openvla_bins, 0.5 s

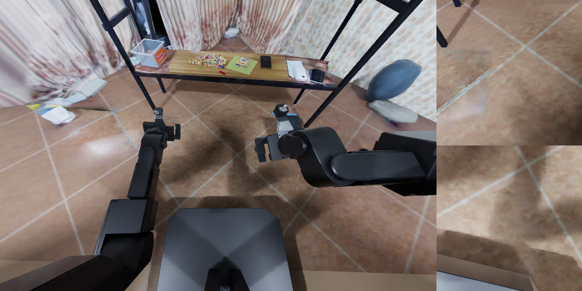R 171 3 445, -10 4 99, 98 -19 11, 99. L -239 -92 636, -8 -49 87, 99 6 12, 99. Base. Camera 622, -1 -50 -87

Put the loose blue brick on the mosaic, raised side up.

128 128 128 128 128 128 254 128 128 128 128 128 128 253 148 133 127
